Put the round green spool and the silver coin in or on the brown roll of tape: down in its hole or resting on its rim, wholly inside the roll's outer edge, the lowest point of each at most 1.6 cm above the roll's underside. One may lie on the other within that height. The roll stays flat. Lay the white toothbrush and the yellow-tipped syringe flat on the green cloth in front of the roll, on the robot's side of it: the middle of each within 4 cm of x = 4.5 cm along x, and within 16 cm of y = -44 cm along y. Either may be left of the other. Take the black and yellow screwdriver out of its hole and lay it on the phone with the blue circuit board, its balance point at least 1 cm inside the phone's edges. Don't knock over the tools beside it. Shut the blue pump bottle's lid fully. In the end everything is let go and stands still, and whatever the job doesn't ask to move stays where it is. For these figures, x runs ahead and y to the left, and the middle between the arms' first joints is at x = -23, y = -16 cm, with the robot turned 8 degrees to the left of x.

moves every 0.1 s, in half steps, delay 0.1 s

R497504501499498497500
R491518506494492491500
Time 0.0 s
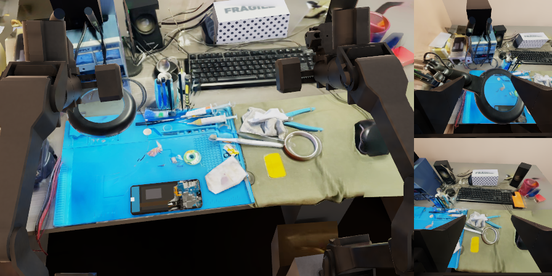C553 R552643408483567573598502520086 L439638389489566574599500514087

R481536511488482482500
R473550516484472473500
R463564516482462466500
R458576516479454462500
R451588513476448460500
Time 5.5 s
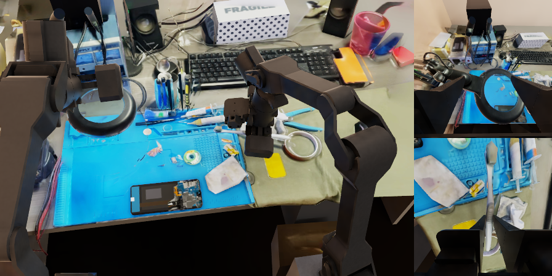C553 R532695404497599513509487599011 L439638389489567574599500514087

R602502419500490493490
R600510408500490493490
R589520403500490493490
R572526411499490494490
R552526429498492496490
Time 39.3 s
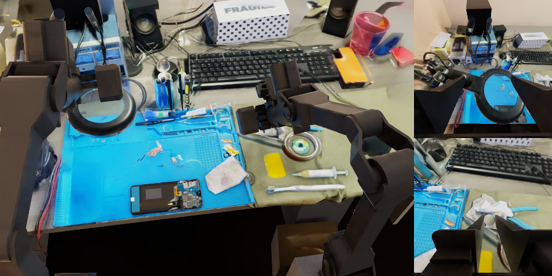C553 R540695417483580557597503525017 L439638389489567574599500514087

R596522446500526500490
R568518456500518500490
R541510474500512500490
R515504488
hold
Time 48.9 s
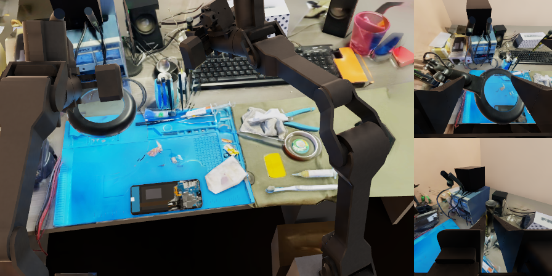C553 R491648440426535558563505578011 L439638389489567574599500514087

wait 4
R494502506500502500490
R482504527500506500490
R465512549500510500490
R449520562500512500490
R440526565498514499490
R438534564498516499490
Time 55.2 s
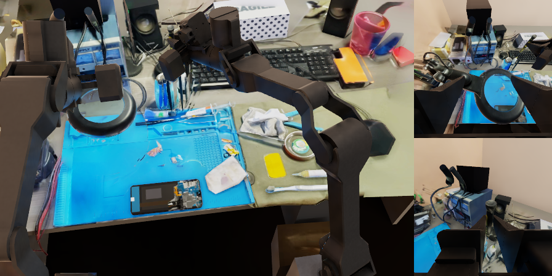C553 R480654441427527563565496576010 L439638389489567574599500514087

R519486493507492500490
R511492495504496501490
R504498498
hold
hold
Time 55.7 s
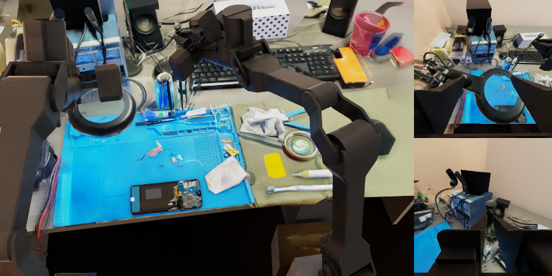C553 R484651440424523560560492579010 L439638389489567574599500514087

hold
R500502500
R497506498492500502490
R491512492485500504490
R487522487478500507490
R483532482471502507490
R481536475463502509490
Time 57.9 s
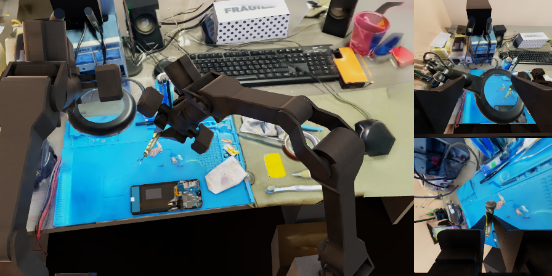C553 R472686399439578517573563474010 L439638389489567574599500514087

R513534434456532487490
R515532438460532485490
R514528442462532484490
R516524448467528485490
R517520453472526484490
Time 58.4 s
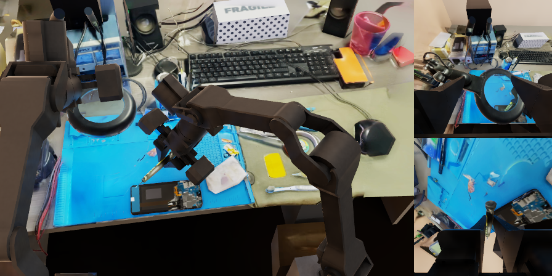C553 R475693385452588504568540439010 L439638389489567574599500514087

R515516460477524484490
R513512466480520487490
R511508473485516490490
R509508479488510492490
R503506488493506496490
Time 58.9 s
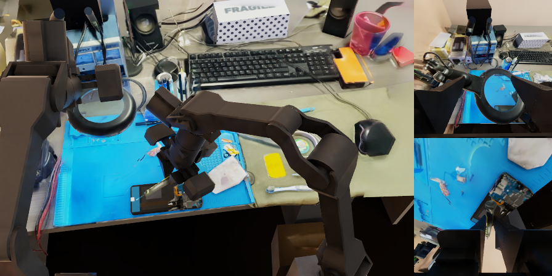C553 R479696376464593495557518420010 L439638389489567574599500514087

R501502496
hold
hold
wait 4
R502514501
R501526498
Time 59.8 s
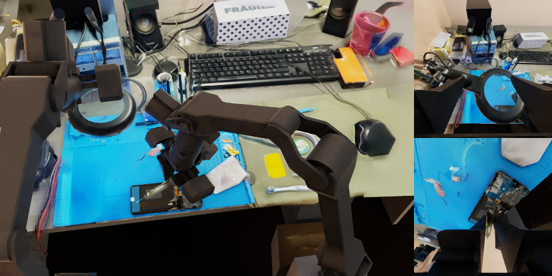C553 R479697375465593494556516419010 L439638389489567574599500514087

R501528498
R499522497
R498518499
R500518500
R502518501
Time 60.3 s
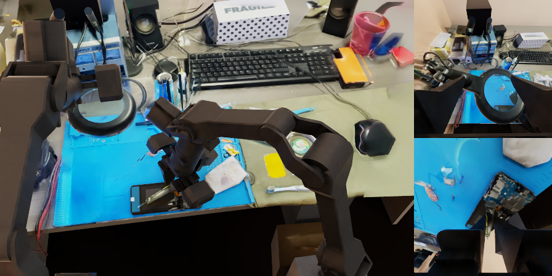C553 R479702374465594494556516419010 L439638389489567574599500514087

R500512500500500500514
R500506500500500500514
R500500500500500500513
hold
R504488498500500500530
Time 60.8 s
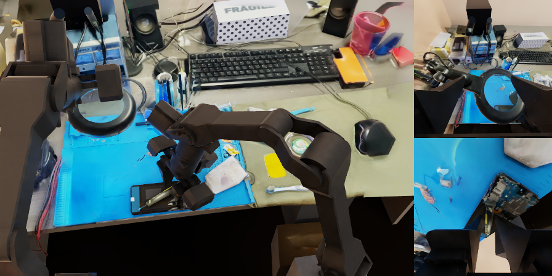C553 R479704375465593494556516419024 L439638389489567574599500514087

R507476497500500500531
R508470498500500500518
R508470498
R508470498
R507470497
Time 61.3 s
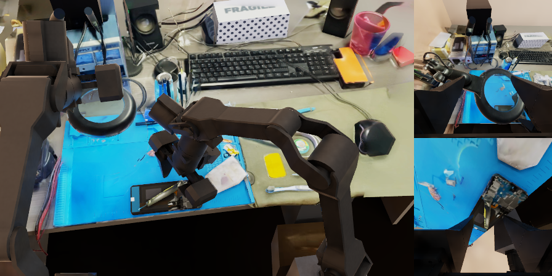C553 R481699374465594494556516419055 L439638389489567574599500514087

R506478499
R509478497
R513476494
R514474493
R515474496
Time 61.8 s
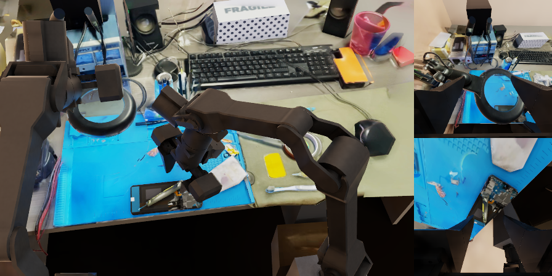C553 R482693374465594494556516419055 L439638389489567574599500514087

R516476494
R516474494
R513480494
R509488497
R503496499
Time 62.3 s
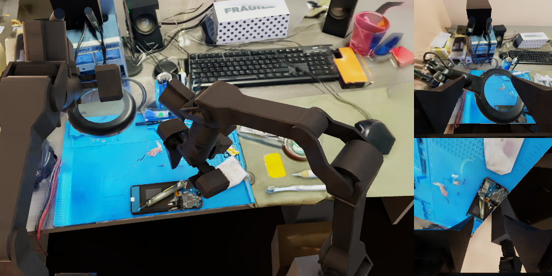C553 R486687372465594494556516419055 L439638389489567574599500514087

hold
hold
hold
hold
hold
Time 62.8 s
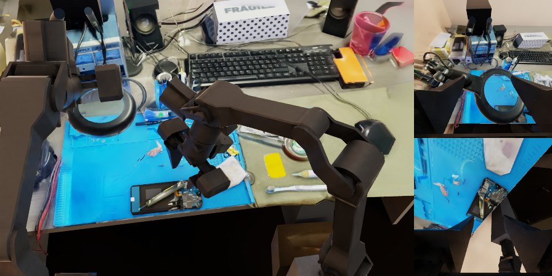C553 R486687372465593494556516419055 L439638389489567574599500514087

hold
hold
hold
hold
hold
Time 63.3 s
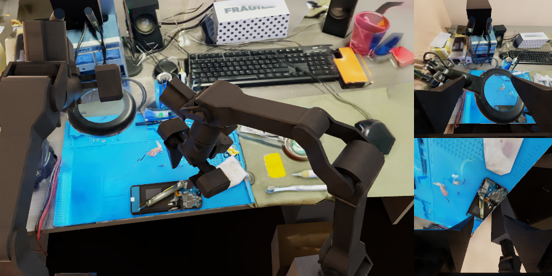C553 R486686372465593494556516419055 L439638389489567574599500514087

hold
hold
hold
hold
hold
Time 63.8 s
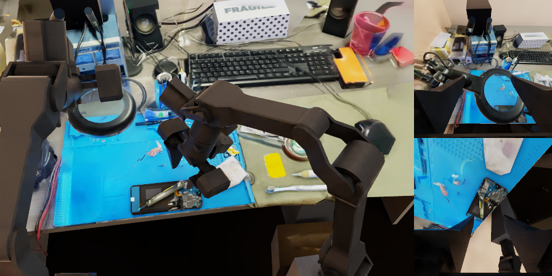C553 R486686372465593494556516419055 L439638389489567574599500514087

done
